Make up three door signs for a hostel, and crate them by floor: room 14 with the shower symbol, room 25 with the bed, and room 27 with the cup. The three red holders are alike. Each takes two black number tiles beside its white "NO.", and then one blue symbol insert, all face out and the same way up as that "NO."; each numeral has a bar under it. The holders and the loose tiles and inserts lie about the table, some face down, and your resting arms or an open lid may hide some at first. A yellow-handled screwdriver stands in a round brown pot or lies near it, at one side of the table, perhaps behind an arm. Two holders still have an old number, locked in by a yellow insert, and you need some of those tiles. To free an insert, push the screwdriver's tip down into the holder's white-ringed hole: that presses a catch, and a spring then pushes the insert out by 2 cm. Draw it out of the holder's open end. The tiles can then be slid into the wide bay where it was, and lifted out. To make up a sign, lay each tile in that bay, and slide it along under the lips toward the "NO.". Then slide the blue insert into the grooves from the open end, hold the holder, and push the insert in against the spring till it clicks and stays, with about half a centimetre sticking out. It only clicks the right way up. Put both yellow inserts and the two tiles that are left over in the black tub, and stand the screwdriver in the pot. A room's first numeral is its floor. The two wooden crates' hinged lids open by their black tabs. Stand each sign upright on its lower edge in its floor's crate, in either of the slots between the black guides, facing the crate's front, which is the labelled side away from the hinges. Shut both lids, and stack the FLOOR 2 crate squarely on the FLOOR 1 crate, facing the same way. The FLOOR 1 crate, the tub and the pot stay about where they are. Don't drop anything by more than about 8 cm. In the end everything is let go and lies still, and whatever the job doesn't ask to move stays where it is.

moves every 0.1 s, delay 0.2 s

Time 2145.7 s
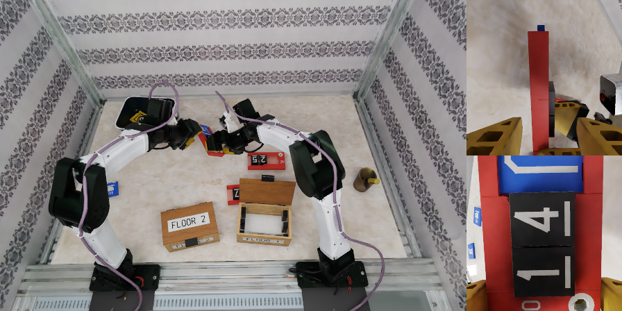C556 R478701386423564504561571535070 L464685393554568549565429526036

R498498500 L489506487496500503508
R498498500 L488505490497499503500
R499499501 L492507492497499503500
L496511493497500503500
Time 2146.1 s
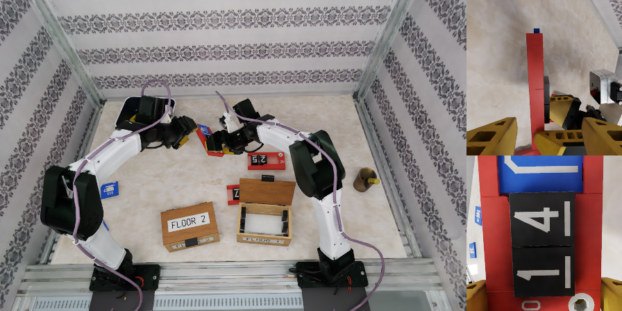C556 R477700386423563503560572535070 L461681391554568550565429526044

L499517494496500503500
L501519495496501503500
L502521497496501503500
L501521497496500503500
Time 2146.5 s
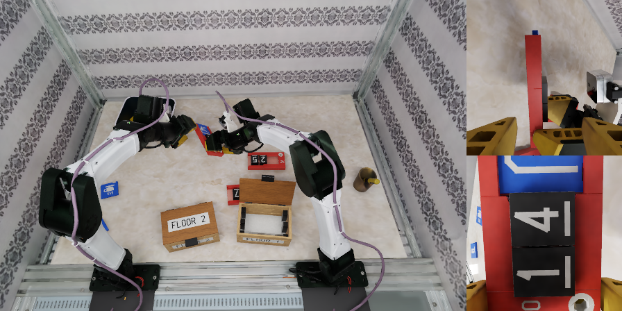C556 R477700386422563503560572536070 L461680391553567551565429526044

L501521497496500503500
L501521497496500503500
L501521497496500503500
L500521497496500503500
L500520498496500503500
L498518498496500502500
L498511498
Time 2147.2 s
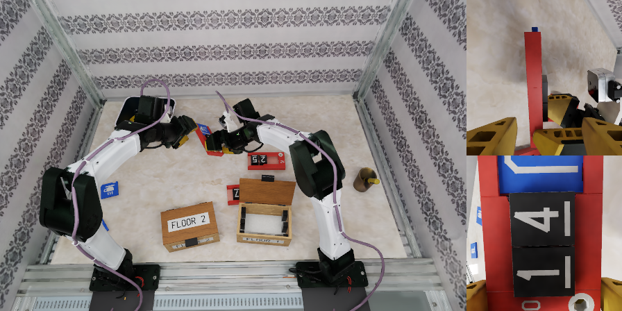C556 R477700386422563503560572536070 L461681391554568550565429526044

L498504499
hold
hold
hold
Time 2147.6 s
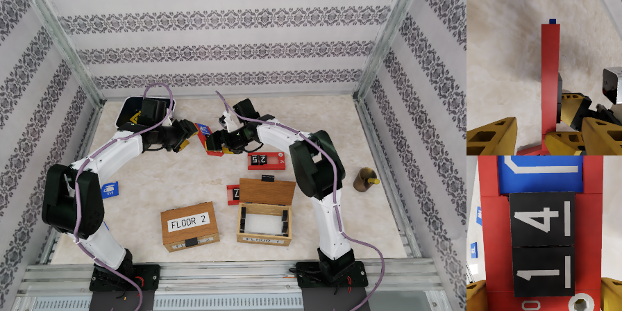C556 R477700386422563503560572536070 L461685390553570548566431529044

L504502506502500499500
L510505511503500498500
L513510512502500498500
L514514510
L512512508
L509509507500499498500
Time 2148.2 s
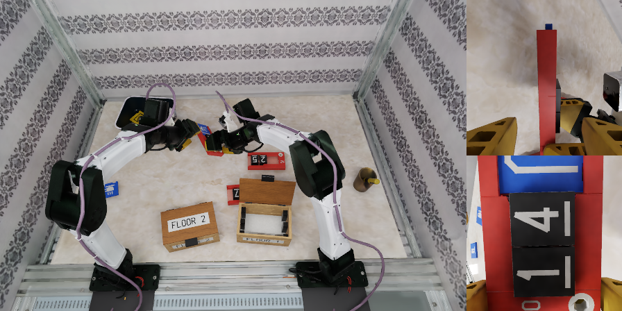C556 R477700386422563503560572536070 L463687392554569549566430526044

L507506505
L506505504
L506506503498499498500
L507508502497499498500
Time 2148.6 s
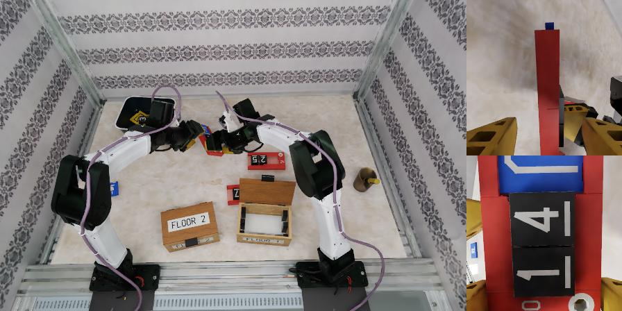C556 R477700386422563503560572536070 L466690394554568549567430525044

L507509502497499499500
L507506502
L506501503
L504498503
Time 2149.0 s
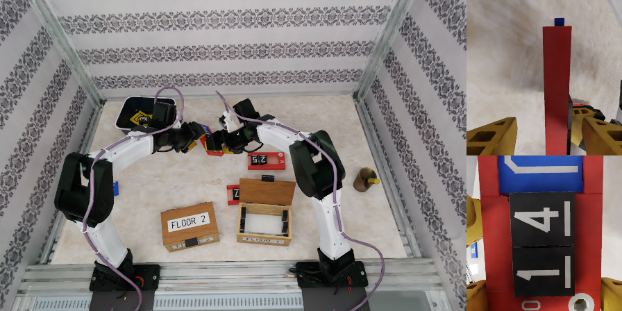C556 R477700386422563503560572536070 L467694394554570547567431526044

L503497503
L503497503
L503497503
L503497503
